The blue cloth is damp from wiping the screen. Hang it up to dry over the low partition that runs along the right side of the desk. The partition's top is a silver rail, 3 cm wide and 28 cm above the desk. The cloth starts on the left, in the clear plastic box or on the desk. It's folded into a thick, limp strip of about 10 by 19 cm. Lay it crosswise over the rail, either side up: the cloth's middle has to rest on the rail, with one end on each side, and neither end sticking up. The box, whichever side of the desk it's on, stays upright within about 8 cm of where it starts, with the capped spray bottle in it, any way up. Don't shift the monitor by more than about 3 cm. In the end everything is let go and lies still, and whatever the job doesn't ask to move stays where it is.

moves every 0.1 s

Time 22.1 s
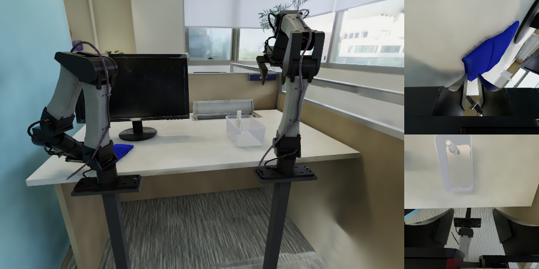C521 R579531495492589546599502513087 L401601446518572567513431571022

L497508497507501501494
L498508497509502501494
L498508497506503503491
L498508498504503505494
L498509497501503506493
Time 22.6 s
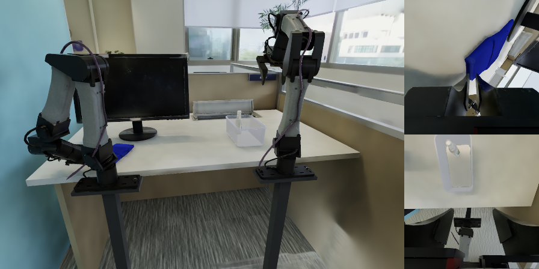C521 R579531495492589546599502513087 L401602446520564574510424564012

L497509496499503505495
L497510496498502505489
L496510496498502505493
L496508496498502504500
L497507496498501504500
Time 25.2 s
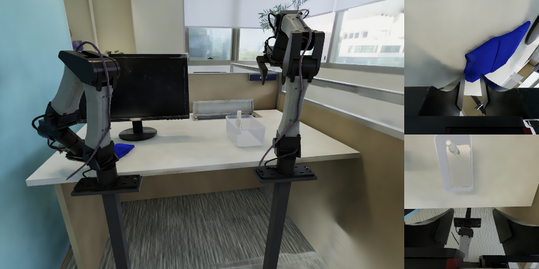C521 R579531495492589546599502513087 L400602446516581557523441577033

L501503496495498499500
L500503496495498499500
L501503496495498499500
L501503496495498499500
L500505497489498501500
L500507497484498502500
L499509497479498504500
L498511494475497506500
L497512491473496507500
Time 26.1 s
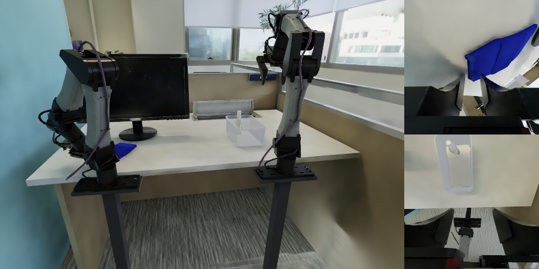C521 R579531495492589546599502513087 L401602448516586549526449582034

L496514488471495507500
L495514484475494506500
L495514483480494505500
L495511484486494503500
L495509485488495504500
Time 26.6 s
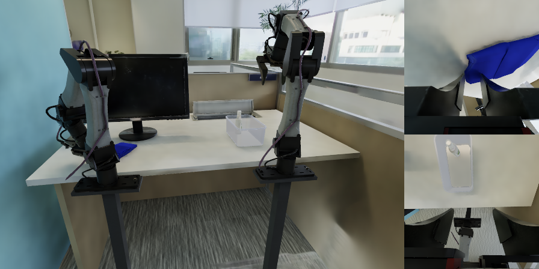C521 R579531495492589546599502513087 L401604449513593535528463588033

L495509485489496504500
L495509485489496504500
L495509485489496504500
L496509485489496504500
L496509485489496504467
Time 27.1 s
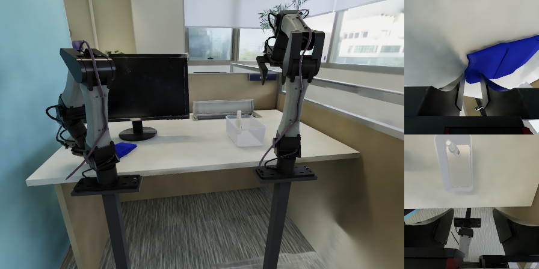C521 R579531495492589546599502513087 L401604449513593536527462589029

L496509484489497503467
L495510483488497504477
L496510483488497504477
L496510484488497504478
L495510483488497504490
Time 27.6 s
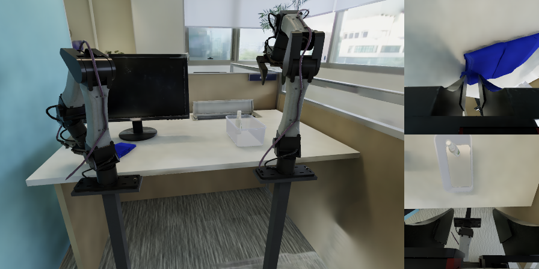C521 R579531495492589546599502513087 L401604449513592536527462589023

L495510483488497504490
L495510483488497504490
L495510484488497504490
L495510484488497504490
L495510483488497504490
L495510483488497504490
L495510483488497504490
L495510484488497504490
L495510484488497504490
L495510484488497504490
L495510483488497504490
L495510483488497504490
L495510484488497504490
L497504489494497503490
L498498495499497501490
L500488500501497500490
L502478505503498499490
L505466509502498499479
L506456513502498499481
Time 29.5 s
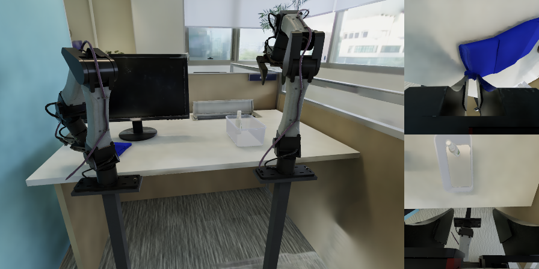C521 R579531495492589546599502513087 L400600450510592538527461588015

L506449516501497498484
L510448515500497496488
L511462509499496495488
L512476502498496495488
L512485498498496495490
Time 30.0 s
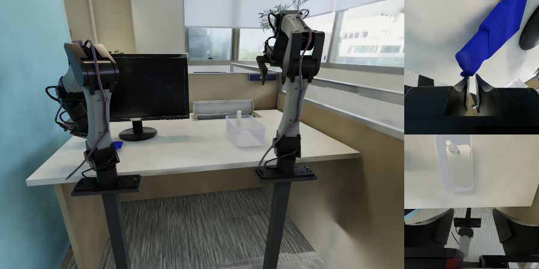C521 R579531495492589546599502513087 L400588455509592538528461588013

L510487499499496496490
L508487501500497497490
L507487502501497497490
L505488502501498498490
L503491502
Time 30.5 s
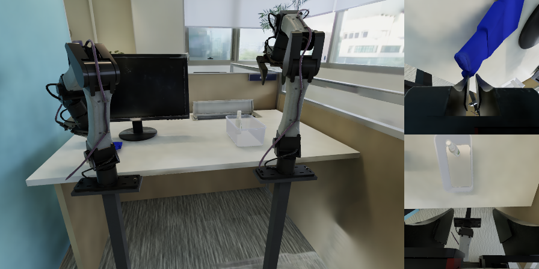C521 R579531495492589546599502513087 L401586455510592537525461589013

L503495502
L502498501
L501499501
hold
L500499502
L500499502
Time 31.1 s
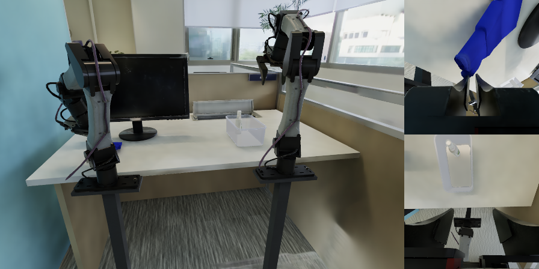C521 R579531495492589546599502513087 L402585455511592537524462589013

L500499502
hold
hold
hold
hold
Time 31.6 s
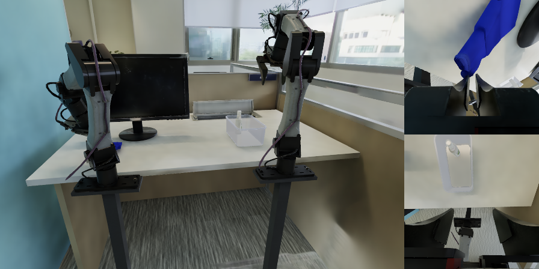C521 R579531495492589546599502513087 L402585455511592538524461589013

hold
hold
hold
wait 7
R498500499500500501500 L500497501501501501490
R496500498500501503500 L502494502502502501490
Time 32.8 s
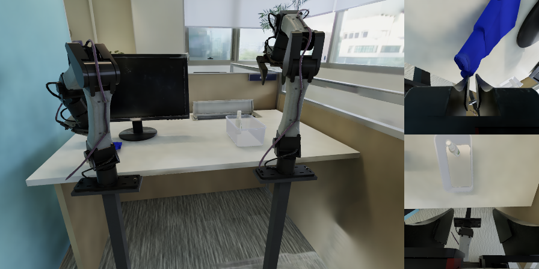C521 R579531495492589546599502513087 L402585455511592538524461589013

R491501496499501507500 L505484504503505502490
R486501493499502511500 L508476506505507502490
R478501489498503516492 L513466507507510503490
R474501486498504520492 L517462505507512502490
R477497487500504518495 L517471501504511501490
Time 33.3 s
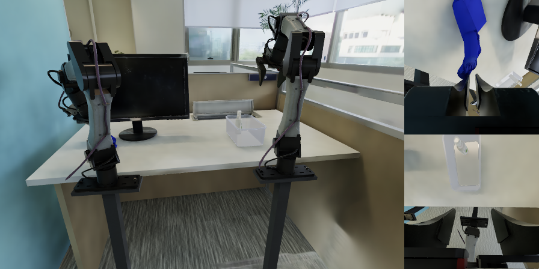C521 R575533494484589543599512511079 L403575459509589545533455583012

R476495486500504519495 L518470501504511500490
R473494487501505520495 L520469500504512500490
R473495488500505521500 L521467502505513501490
R471495488501505522495 L523463502506513501490
R470493489501505523495 L525464502506514500490
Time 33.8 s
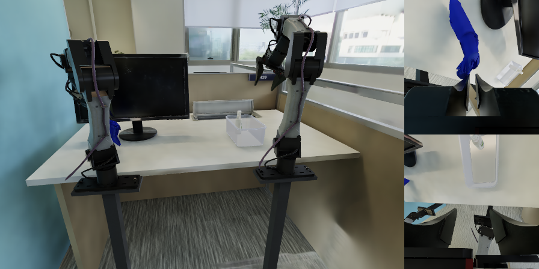C521 R567534489469586541595532505073 L408561463513585551547449572012

R471493490501504522500 L524468500505512499490
R469492491502505523495 L526469500506513496490
R467492490502505525495 L529468500506514493490
R471492491501505522500 L526473499505512493490
R469490492502504523495 L528472500506513492490
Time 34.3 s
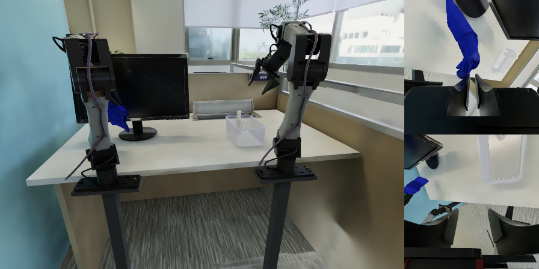C521 R558535484453577542585553497065 L416547465522579557556441559012

R468490493502503524495 L531473500505514491490
R470492493501502522500 L529476501504513491490
R469490493501498523500 L530474502505514490490
R468489493501494524500 L531474502505514490490
R471491492501492522500 L528476502504513491490
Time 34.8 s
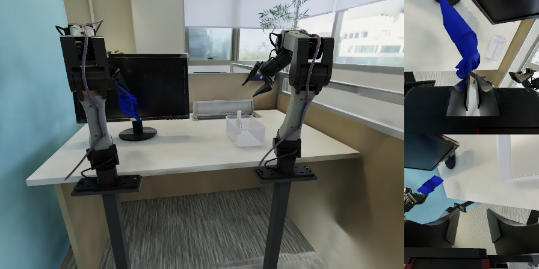C521 R550536481438566543570571493061 L426535466537571559559432544012

R470490491501490522500 L531474502505513491490
R468489489502489523500 L532473502505514490490
R470488489502490521500 L529477502504512490490
R470488488502489522500 L530475502502512489490
R469487488502489523500 L532474502500513488490
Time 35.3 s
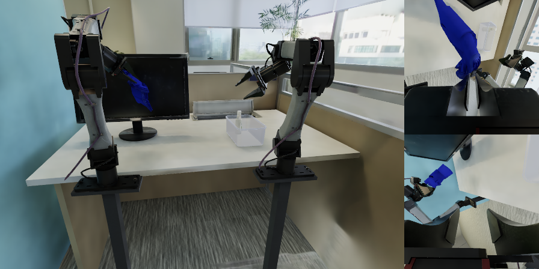C521 R540537479421550534552585496061 L438523467554561558560424524012

R472488489502489521500 L530476502499512489490
R472487488501489522500 L531476501498512488490
R471485489502489524500 L533476500496512487490
R474486488502489522500 L531478500496511488490
R473485488502489523500 L532477500495512488490
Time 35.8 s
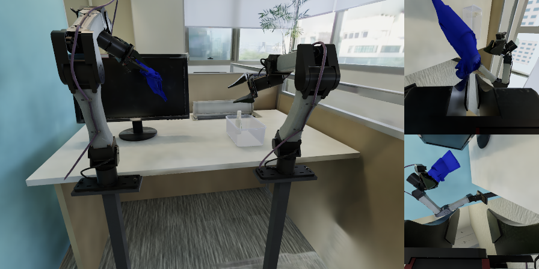C521 R531539476409532524533594497061 L450513468569554548555418512012

R473482489503488523500 L534476499495513488490
R476484488502489521500 L531479500495512489490
R479481489503489520500 L529481499495511489490
R482479491504490519500 L525484500494509490490
R483480489505491517500 L523484500495509491490
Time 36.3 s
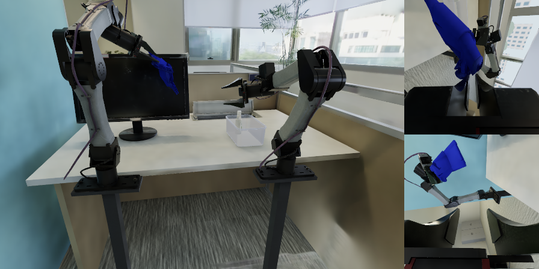C521 R523540474402514516514599495061 L460505467580547537549413505012

R487481490505492514500 L518488501495507492490
R490483492505493511500 L515491502495506493490
R492487493504494509500 L513493502495505494490
R492491492503494508500 L512493503496505495490
R493494492502494507500 L511494503496504495490
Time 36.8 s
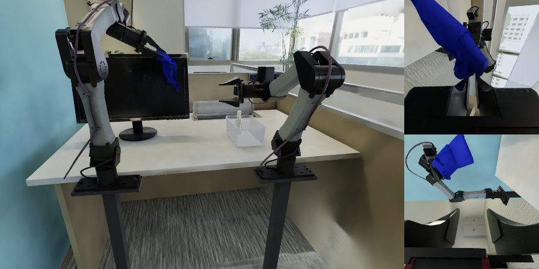C521 R519537472401501511501600498061 L466501467585543531544410502012

R493495492502495506500 L510495503496504495490
R496495493502496505500 L508498503496503496490
R496495493502496505500 L508497504496503496490
R495497494501496505500 L508496504497503496490
R495498494501496504500 L508496504497503497490
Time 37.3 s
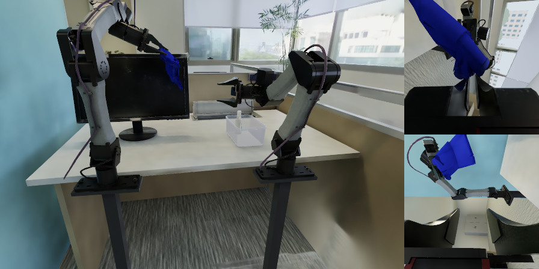C521 R517536472400495508495600498061 L468499466587541527542409501012

R497498494501497503500 L506498504497502497490
R499497495502498502500 L504500505497501498490
R499499495 L503502505497501498490
R499501496 L503502505497501498490
R499501496 L503502505497501498490
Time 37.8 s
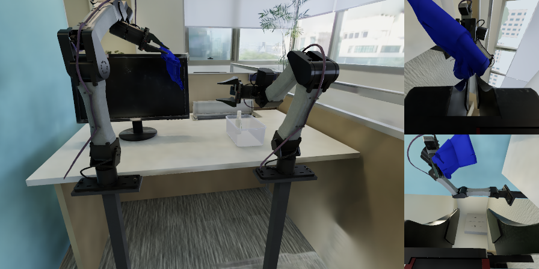C521 R516535471400493506493600499061 L469498467588540526541409502012

R499502496 L502502505497501498490
R499501497 L501501503
L501501502
hold
hold
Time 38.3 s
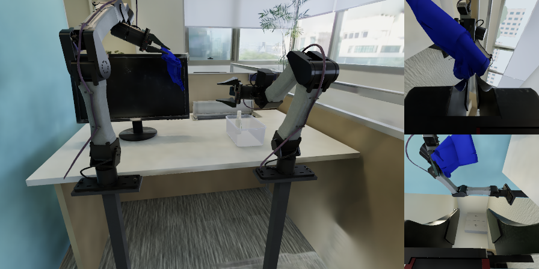C521 R516536470400493505493600499061 L470498467589539524540408504012

hold
hold
hold
hold
hold
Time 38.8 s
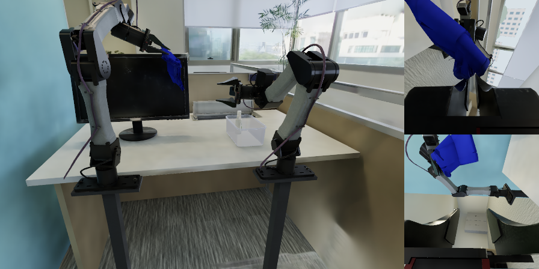C521 R516536470400493505493600499061 L470498468589539524539408503012

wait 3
R497500501502500500500 L502500494501502500490
R494500503505499501500 L504500490502505500490
R486500506511497503500 L509501478503511500490
R482498508516496504500 L512500470504515500490
R484493508518497505500 L510501470503515500490
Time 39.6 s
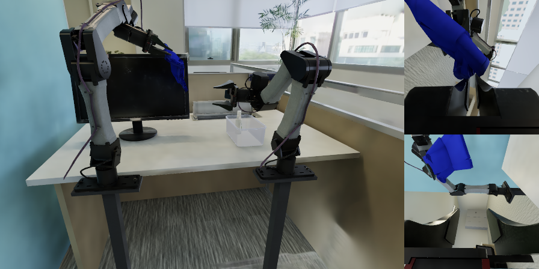C521 R512539470400493500493600498061 L473499465590538518539408499011

R487486508521499506500 L508501471502514500490
R489485508521500506500 L506501474502512500490
R488487508519500506500 L506500476502511500490
R489489509517500505500 L505500478501510499490
R491490509514501505500 L503499481501508499490
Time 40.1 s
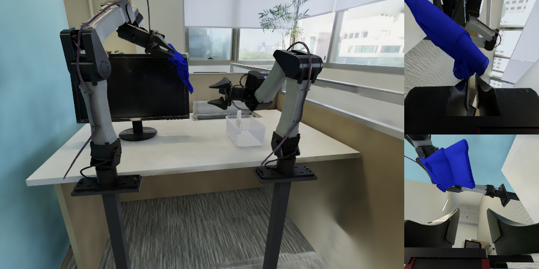C521 R508538471401490493489599513061 L476500457592538506538408490011

R493490508513502505500 L502499484500507500490
R494490508512502504500 L502500484500506500490
R493490508511502504500 L502500484500506500490
R493490509511501504500 L502500484500506500490
R493492508510501504500 L501500485499505500490
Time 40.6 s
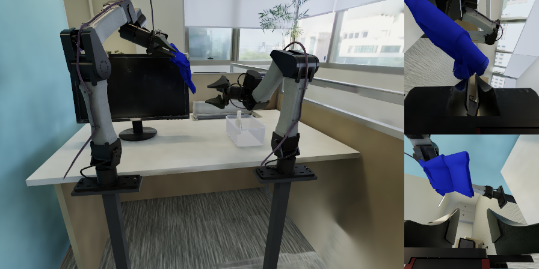C521 R505538472401488490487597521061 L478500454593537501537408485011

R495492508508502504500 L500499487498504500490
R497492506507502503500 L499499490498503500490
R498491506507503503500 L498499491
R498491506506503503500 L498499492
R498491506506503503500 L498499492
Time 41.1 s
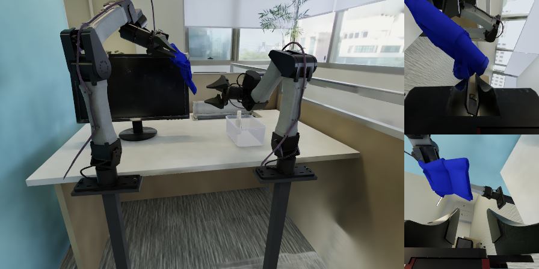C521 R505538473401488489485596524061 L478500452593537498536408484011

R498492506505503502500 L499499494
R499494505503502502500 L499498496
R499497504 L500498498
R500498502
hold
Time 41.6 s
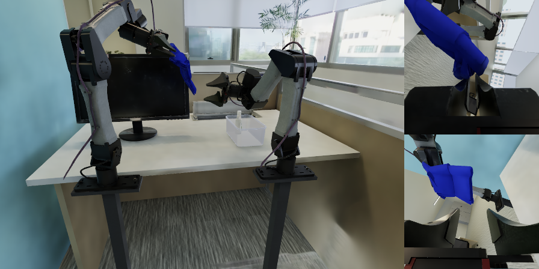C521 R504536474401486490484594529061 L478500451593537497536408484011

hold
hold
hold
R487494503500499504500
R474487505501497508500
R475488504501497507500
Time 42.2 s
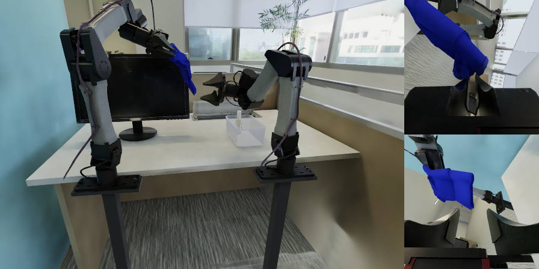C521 R499535475402483488480593529061 L478500451593537497536408484011

R478489501501499505500
R482489498501501503500
R478491497
R475494498
R483498501498502499460
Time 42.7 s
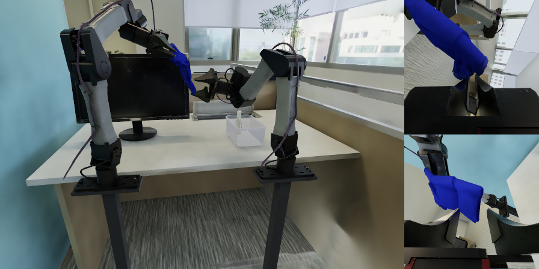C521 R491530473404478486474591531053 L478500451593537497536408484011

R490501504498502498460
R496503505497502498460
R498503503498501497477
R498504502498500497479
R498504501498500497480
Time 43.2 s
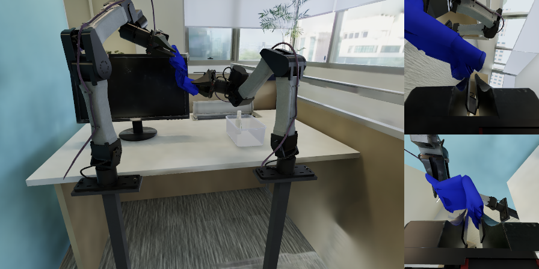C521 R489529474403477487475592531020 L478500451593537496536408485010

R499503501498500497480
R499503500498500497490
R509492498500503490490
R520480495502506483490
R530468492505509477490
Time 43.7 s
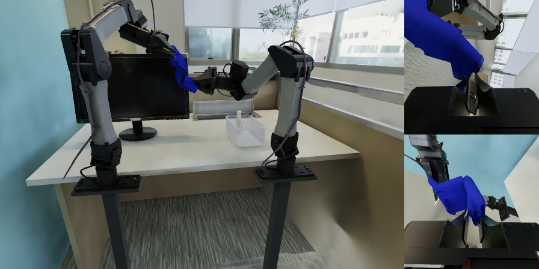C521 R491525475401485492483593532019 L478499450593536496535407485010

R535465489506509474490
R536467485505507472490 L498504502501498503491
R538470480503506469490 L498507504501497504491
R543467476502507468490 L498508505500497504491
R548462473503508468490 L498508505500497504491
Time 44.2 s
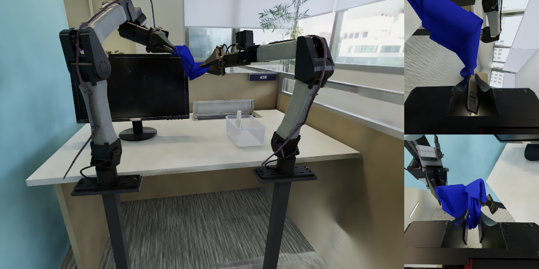C521 R500511477401514506515590541017 L479497450594533496532407482010

R542470472502506476490 L498508504498498504491
R531488468498500483490 L499508503498498504491
R518500471495496491490 L499509503496498504491
R508504476494494496490 L499508502496499503491
R505499480496493500490 L500505501496500501491
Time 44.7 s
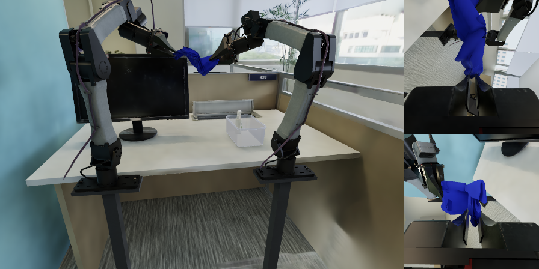C521 R509507474407533514536584540017 L478500451593538499537409482010

R503494483498494502490 L501499498497501499491
R502492485499494503490 L501497497498502498491
R501491486500494503490 L501496497499502497491
R501491488500495503490 L501495498499502497491
R500491490501496503490 L501495498500502497491
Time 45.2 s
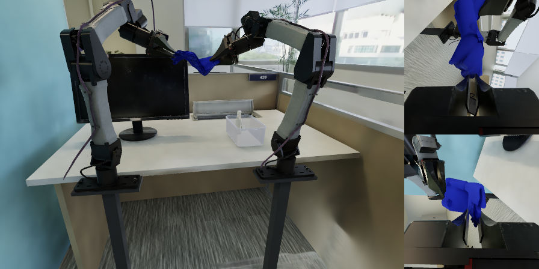C521 R510507472407534511536585539017 L478501451592539498538409485010

R500492493501497503490 L501496498
R500493495502498503490 L501496499
R500494496502498503490 L501497499
R500495497502499502490
R499496499
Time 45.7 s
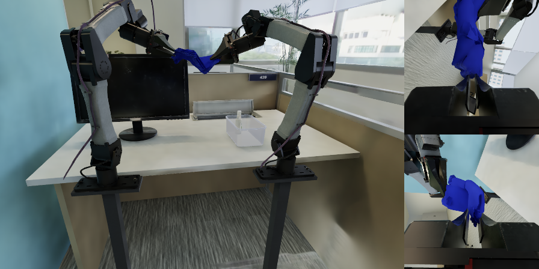C521 R510506470406533509534585540017 L478500450593537496536408486010

R499497500 L500501502
R499498500 L500501502
L500501503
L500501503
L500501503
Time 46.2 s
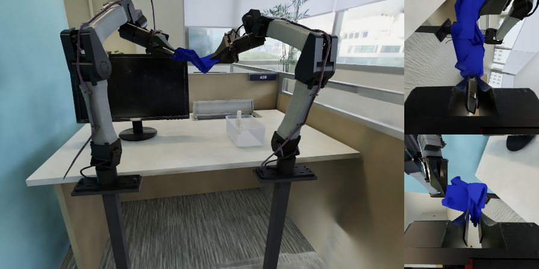C521 R510505470406532510533585541017 L478500450593537496536408486010

L500501502
L500501502
L500500502
L500501502
L500501502
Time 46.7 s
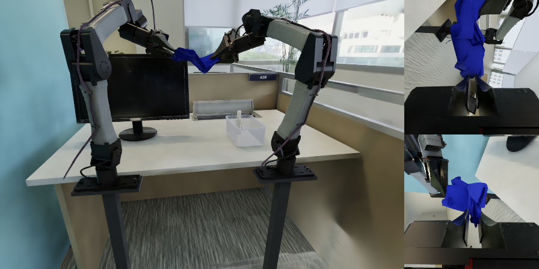C521 R510505470406532510533585541017 L478500450593537496536408486010

L500501502
L500501502
L500501502
L500501502501499500540
L500500502501499500540
L500500501501499500540
R500504502 L500499499500500500527
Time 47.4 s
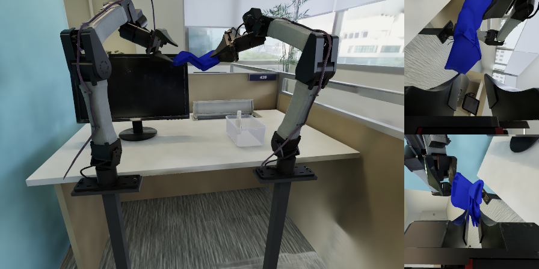C521 R510504469405529508530585543017 L478500451593538497537408484052

R500506504498502498490 L501498498499500499522
R500508506498503497490 L500498496498501499511
R501508507498504497490 L500498496
R501508507498504497490 L500498495
R501508507499504497490 L500498495
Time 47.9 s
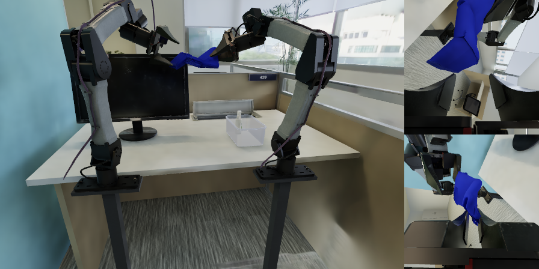C521 R509503468404529507529586543017 L478500452593538498537409483074

R501508507499503497490 L500498495
R500508506499503497490 L500498495
R500507505499502498490 L500498495
R500506504498502498490 L500498496
R500505503 L500498497
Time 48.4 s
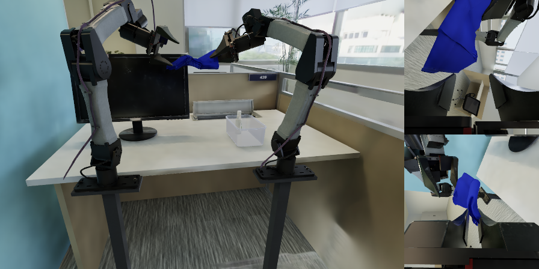C521 R510504469405530509531585542017 L478500451593538498537409483074

R500503501 L500498498
R500502501 L500498499
hold
hold
hold
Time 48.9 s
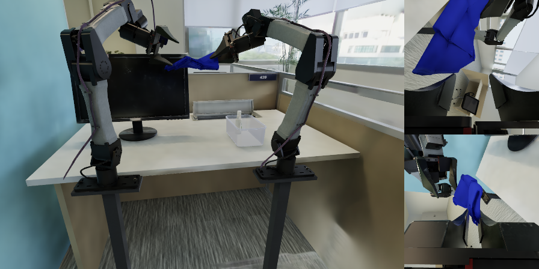C521 R510505470405531509532585541017 L478500451593537496536408485074

hold
hold
hold
hold
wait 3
L492501497501496502507
